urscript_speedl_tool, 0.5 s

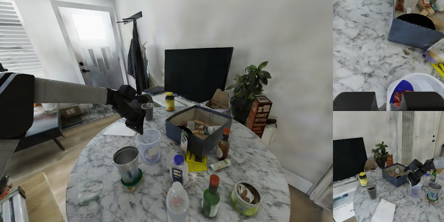R -150 375 508, 42 82 39, 80 -13 -59, 5. Camera 511, -2 45 89, 100 5 0

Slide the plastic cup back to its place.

speedl(in_tool([0.000, 0.001, -0.001, 0.00, 0.00, 0.00]), a=5)
rq_move(255)
